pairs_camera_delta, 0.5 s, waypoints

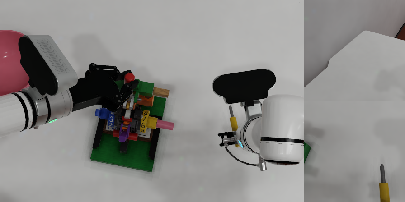R 167 70 991, -2 8 100, 99 -15 3, 11. L -41 -36 883, 71 -24 67, 56 76 -33, 18. Camera 1035, 0 -30 -95

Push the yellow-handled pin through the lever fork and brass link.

R: position x=-37 y=-16 z=-18 rotation rx=-2.0 ry=-10.0 rz=-31.0 grip=-11 | L: position x=+0 y=+0 z=+0 rotation rx=+0.1 ry=+0.0 rz=+0.0 grip=-18
